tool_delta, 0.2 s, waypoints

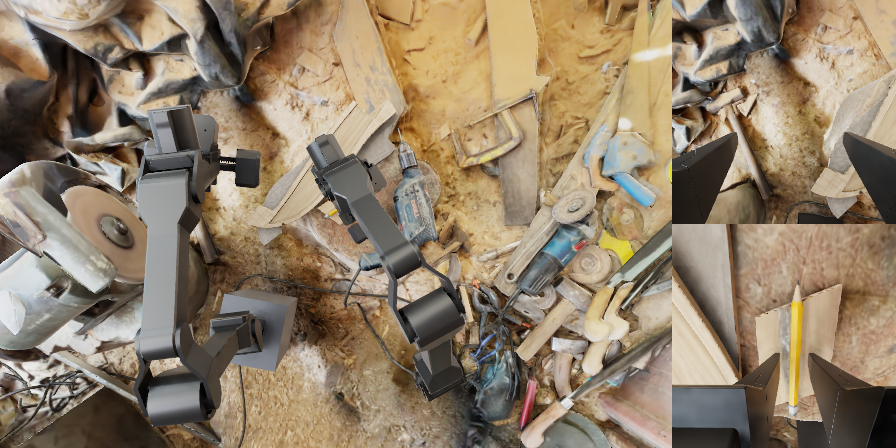R 23 878 148, 3 100 2, 52 0 -85, 22. L -225 721 211, -5 88 47, 99 10 -8, 85. Camera 903, 0 99 12, 100 0 0

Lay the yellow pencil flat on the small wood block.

R499500499500499500499 L500500500500500500501
